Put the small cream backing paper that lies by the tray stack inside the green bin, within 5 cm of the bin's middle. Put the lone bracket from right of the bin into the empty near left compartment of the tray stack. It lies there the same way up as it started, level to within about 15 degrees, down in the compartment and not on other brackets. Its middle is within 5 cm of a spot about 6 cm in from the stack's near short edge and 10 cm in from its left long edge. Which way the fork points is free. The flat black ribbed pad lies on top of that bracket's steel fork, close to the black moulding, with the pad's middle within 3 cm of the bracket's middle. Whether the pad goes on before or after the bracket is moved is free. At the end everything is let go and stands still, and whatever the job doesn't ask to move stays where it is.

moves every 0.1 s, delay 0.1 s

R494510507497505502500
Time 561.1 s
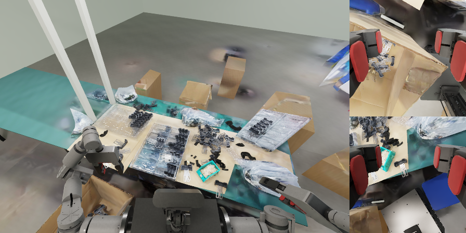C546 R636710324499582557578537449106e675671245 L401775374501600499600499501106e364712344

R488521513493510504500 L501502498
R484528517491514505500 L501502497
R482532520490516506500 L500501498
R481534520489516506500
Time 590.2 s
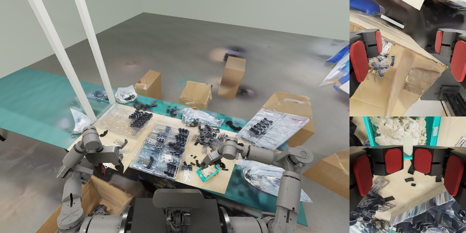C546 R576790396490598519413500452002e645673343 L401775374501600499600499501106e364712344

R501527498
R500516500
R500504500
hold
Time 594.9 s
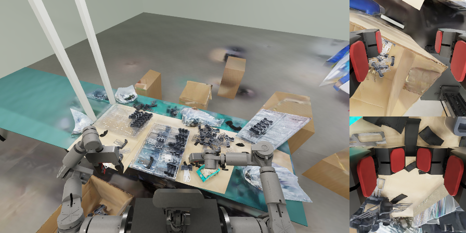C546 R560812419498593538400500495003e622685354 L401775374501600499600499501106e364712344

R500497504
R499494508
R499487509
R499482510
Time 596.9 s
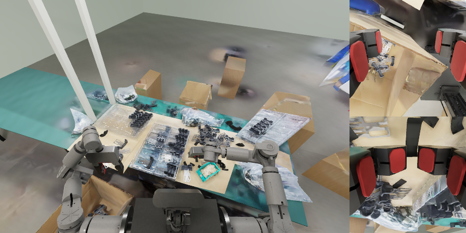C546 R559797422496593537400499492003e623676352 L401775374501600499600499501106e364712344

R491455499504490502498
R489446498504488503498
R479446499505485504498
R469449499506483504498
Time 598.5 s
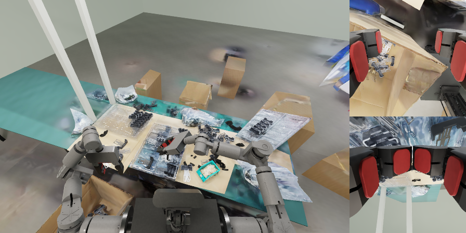C546 R478766421440574532452499412002e605682354 L401775374501600499600499501106e364712344

R454511496502491502499
R461516495501495501499
R466521497
R468526497
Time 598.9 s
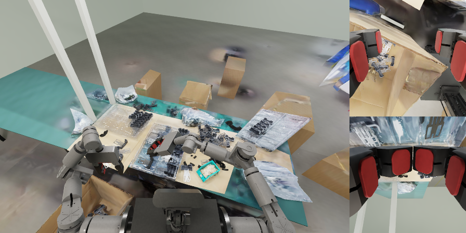C546 R461772420437572528460500408002e591690353 L401775374501600499600499501106e364712344

R481515497
R495504497
hold
hold
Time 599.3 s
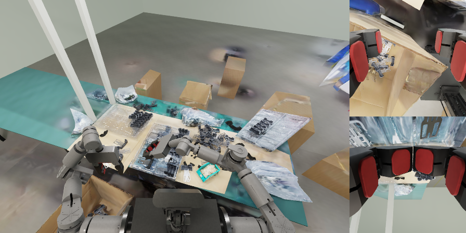C546 R456776419436572527461500408002e585693351 L401775374501600499600499501106e364712344

hold
hold
R510489497500500500540
R520478494499501499540
R533473494498503497540
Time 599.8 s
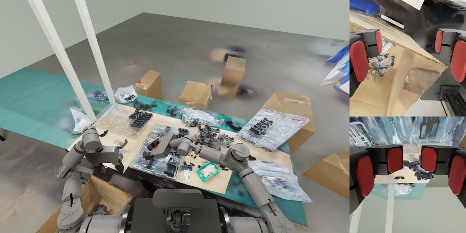C546 R460772418437572527460500408047e589689352 L401775374501600499600499501106e364712344

R541471492498504496540
R547481493497507493540
R551491494495509491530
R552496494494509490518
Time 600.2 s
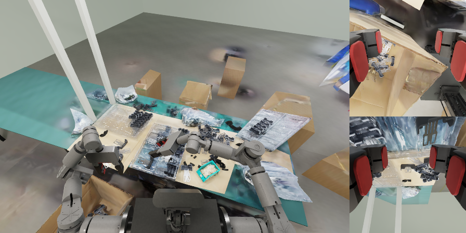C546 R479764414446580529452499413102e599677352 L401775374501600499600499501106e364712344

R551498493494509490505
R546499493495509491500
R541499493496508492500
R529504496497505494500
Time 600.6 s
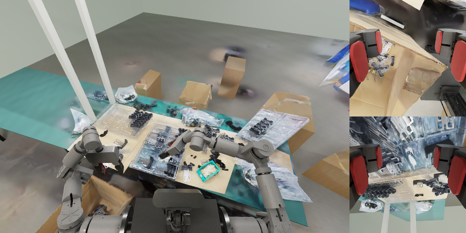C546 R499763411462588528440500420106e603670351 L401775374501600499600499501106e364712344

R518509498498503497500
R508512499
R502514500
R500509500
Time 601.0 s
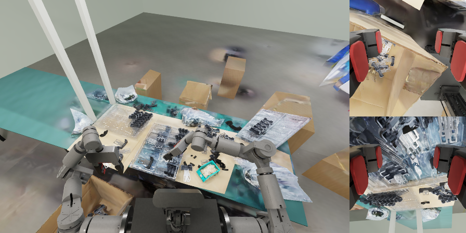C546 R503767411465590527438500421106e604669350 L401775374501600499600499501106e364712344

R500503500
hold
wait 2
R500500501503497497500
R499501503507495495500
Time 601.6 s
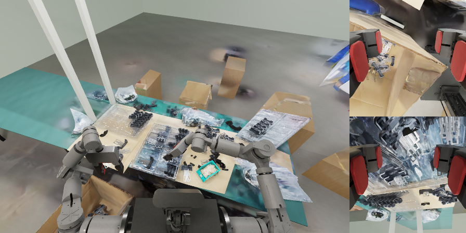C546 R504769411466590528439502421106e604670351 L401775374501600499600499501106e364712344

R498502503508494495500
R498502503508494496500
R498501503508494496500
R498501504508493495500
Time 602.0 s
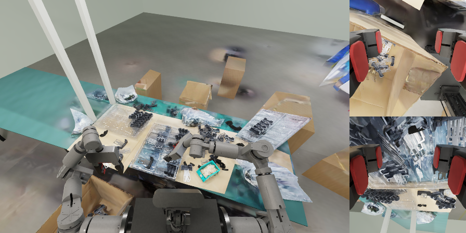C546 R503769412469588536447516417106e602668350 L401775374501600499600499501106e364712344

R498501504508493495500
R499502503508494495500
R499502503508494495500
R498501503508494495500
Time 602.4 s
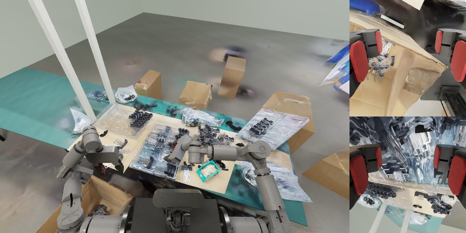C546 R503770414472586544457529415106e599667349 L401775374501600499600499501106e364712344

R498501504508494495500
R498501504508493496500e497504501
R498501503508493496500e498505502
R498502504508494495500
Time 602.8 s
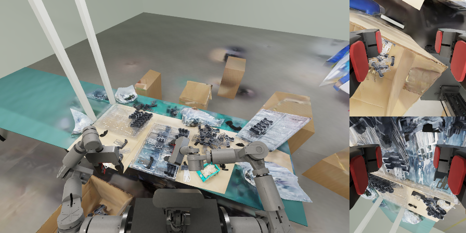C546 R501770415473581551468542415106e597666349 L401775374501600499600499501106e364712344

R499502504508494495500
R499502503508494495500
R500503505508494495500
R499505505508494495500e498511504
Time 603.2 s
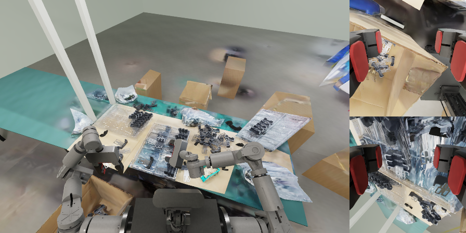C546 R501771417474577558479554419106e596668349 L401775374501600499600499501106e364712344

R501508506505496497500e502515506
R504511507
R505511507
R505511507
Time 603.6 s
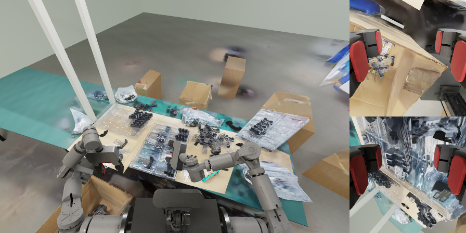C546 R502775420474575561484558421106e596672350 L401775374501600499600499501106e364712344

R503506504
Re503506502
Re502506502
hold
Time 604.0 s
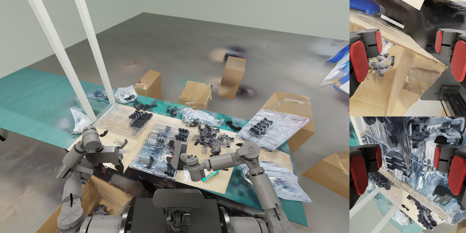C546 R503777421474575561483558420106e597674351 L401775374501600499600499501106e364712344

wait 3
R500501500
R501502501
R501502501
R501502501
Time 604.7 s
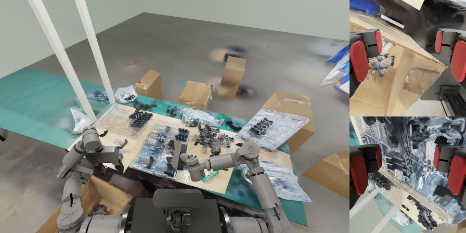C546 R503777421474575561483558421106e597675352 L401775374501600499600499501106e364712344

R501502501e504509503
R502501501e504511504
R502501501
R501502501
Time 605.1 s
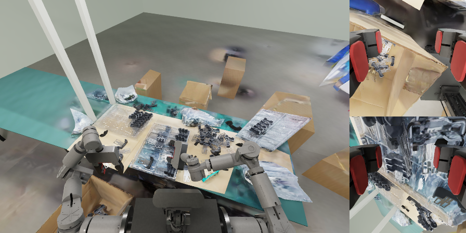C546 R504778421474575561483558421106e598677352 L401775374501600499600499501106e364712344

R500502501
R500502501
R501502501
R501502501e503509503
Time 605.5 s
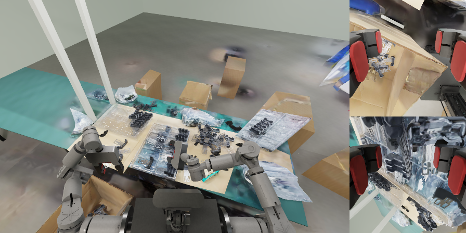C546 R504779422474575561484558421106e599678353 L401775374501600499600499501106e364712344

R500502501e503511503
R501502501
R501502502
R501502502
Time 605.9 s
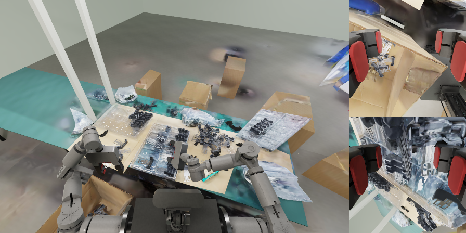C546 R504779422474575561484558420106e599681353 L401775374501600499600499501106e364712344

R500502501
R500500500
R500500500
hold
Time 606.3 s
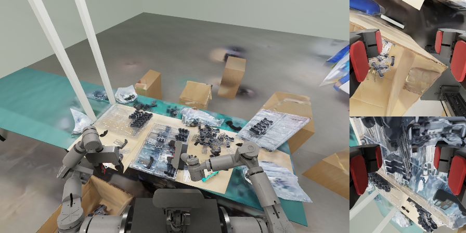C546 R504780422474575561483558421106e599681353 L401775374501600499600499501106e364712344

hold
R499500501
R498500501
hold
R499501501
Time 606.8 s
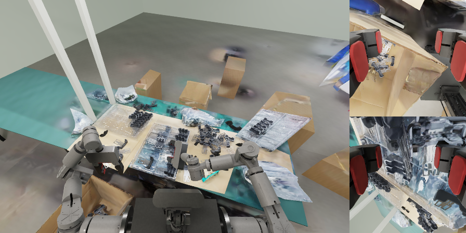C546 R504780423474575561484559421106e599681353 L401775374501600499600499501106e364712344

R498500501
R498500501
R498500501e500509502
R497500501e500510502
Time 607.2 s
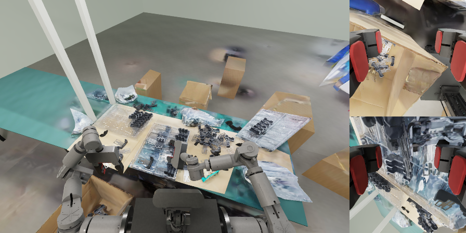C546 R503780423474575561484559421106e598682353 L401775374501600499600499501106e364712344

R498501500
R498500501
R498500502
R498500501
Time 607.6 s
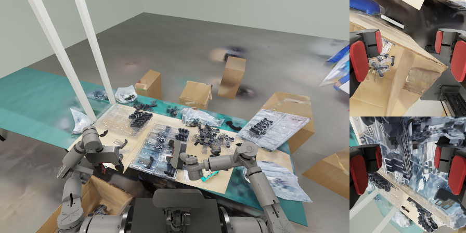C546 R502780424474575561483558421106e598684354 L401775374501600499600499501106e364712344

R498500501
R498500501e499508501
Re500509501
R498501500
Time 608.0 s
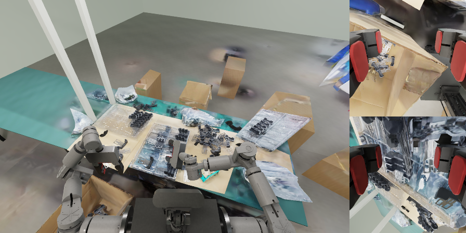C546 R501780423473575560484558420106e597686354 L401775374501600499600499501106e364712344

R498501502
R498501502
R498500501
R498500501
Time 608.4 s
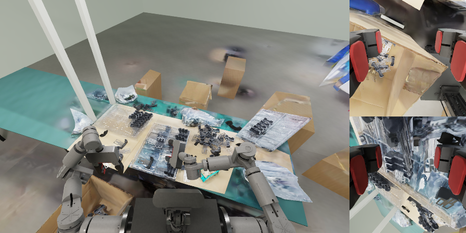C546 R500780424474575561483558421106e597687354 L401775374501600499600499501106e364712344

R498500501
Re500508501
R499501501e500509501
R498502501
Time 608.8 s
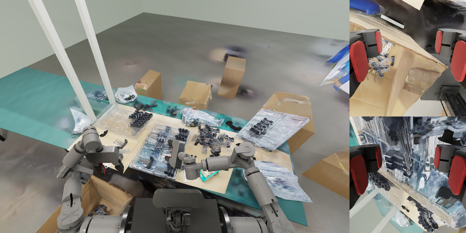C546 R499780424473575560484558420106e596688354 L401775374501600499600499501106e364712344

R498501502
R498501502
R498502501
R498502502
